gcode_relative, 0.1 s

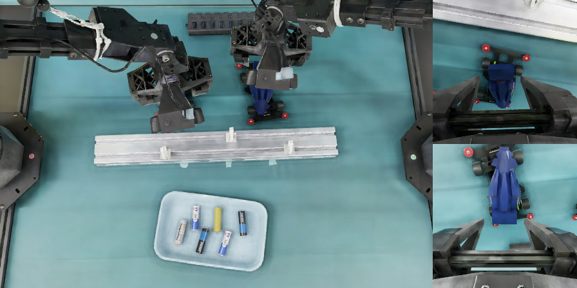R 202 -91 67, 1 0 -100, 7 100 0, 66. L 128 94 65, 0 1 -100, -21 98 1, 66. Camera -180 9 792, 27 0 -96, 0 -100 0

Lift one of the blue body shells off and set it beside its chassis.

T1 G91 G1 X0.6 Y0.0 Z-4.3
T2 G91 G1 X0.0 Y0.5 Z-4.6
